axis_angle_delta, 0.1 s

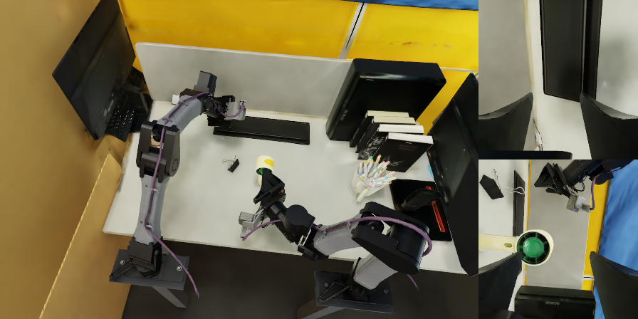R 257 -9 165, 75 66 -6, 2 7 100, 87. L 564 154 100, 41 -55 -72, -86 3 -51, 60. Camera -189 46 957, 54 3 -84, 10 -99 3

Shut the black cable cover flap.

done
